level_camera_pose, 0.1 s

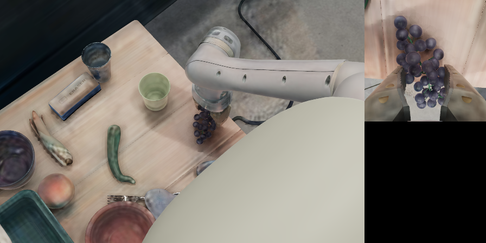R 73 1233 571, 1 100 0, -71 1 70, 68. Camera 1266, 0 91 41, 100 0 0
R518808393501600500429501570068

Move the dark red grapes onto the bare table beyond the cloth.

R516801392500600500429500570027
